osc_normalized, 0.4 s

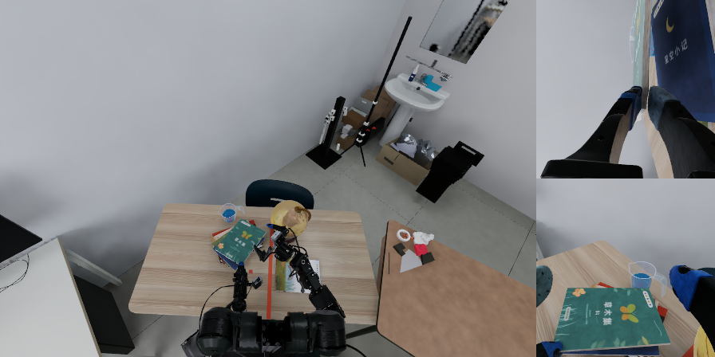R 352 42 334, 63 78 -5, 78 -63 2, 93. L 290 132 136, 98 5 -19, -19 -1 -98, 4. Camera -71 34 1253, 62 -2 -79, 1 -100 3

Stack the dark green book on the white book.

[0.000, 0.000, 0.000, 0.000, 0.000, 0.000, -1.00, -0.231, -0.186, 0.001, 0.002, -0.001, -0.432, 1.00]
